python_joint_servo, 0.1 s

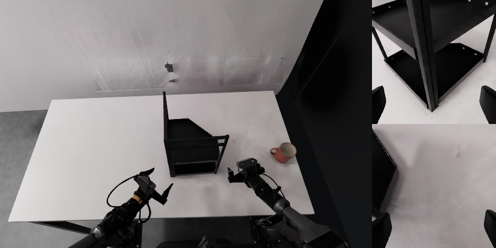R joints 24 63 -15 63 -6 -56, 254 -216 100, 74 16 -65, 24 -97 4, 99. L joints -45 42 -5 -29 -11 24, 191 142 170, 73 -57 -38, -64 -76 -8, 98. Camera -97 26 1062, 53 0 -85, -3 -100 -2
right.servo_j([0.414, 1.105, -0.264, 1.098, -0.110, -0.980])
right.gripper.move(0.099)
left.servo_j([-0.785, 0.731, -0.087, -0.514, -0.188, 0.411])
left.gripper.move(0.098)

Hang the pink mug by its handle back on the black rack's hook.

right.servo_j([-0.017, 1.123, -0.384, 0.993, 0.261, -1.185])
right.gripper.move(0.100)
left.servo_j([-0.704, 0.482, -0.098, -0.486, 0.088, 0.479])
left.gripper.move(0.100)
